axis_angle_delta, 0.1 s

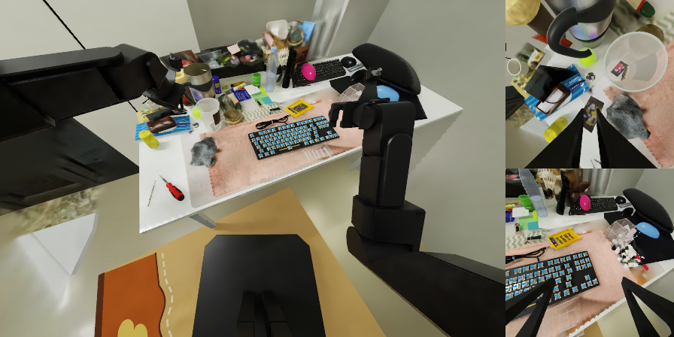R 601 -279 146, 82 -11 -56, -4 -99 13, 99. L 641 277 135, 37 3 -93, -30 -94 -15, 18. Base. Camera 219 26 447, 50 0 -86, -1 -100 0

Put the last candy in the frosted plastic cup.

right position: 0.0 0.0 0.0
left position: 0.9 -1.6 0.5; rotation: 0.25 0.32 -0.92 8.5; gripper: 0.0
base: 0.0 0.0 0.0
